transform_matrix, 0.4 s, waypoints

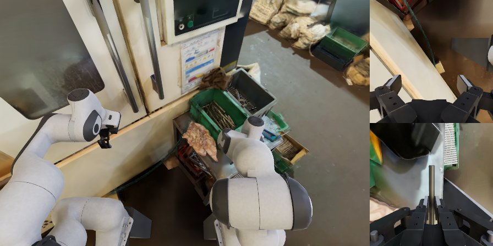R 322 -357 131, -10 -3 -99, -83 -55 10, 9. L 331 304 314, 2 -1 -100, -100 0 -2, 85. Camera -84 -48 1138, 53 0 -85, 2 -100 1
right matrix: 0.554 -0.827 -0.100 0.322 -0.832 -0.554 -0.030 -0.357 -0.030 0.100 -0.994 0.131; gripper: 0.009
left matrix: 0.003 -1.000 0.016 0.331 -1.000 -0.003 -0.013 0.304 0.013 -0.016 -1.000 0.314; gripper: 0.085

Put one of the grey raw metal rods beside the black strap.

right matrix: 0.573 -0.817 -0.061 0.321 -0.818 -0.575 0.021 -0.349 -0.052 0.038 -0.998 0.073; gripper: 0.000
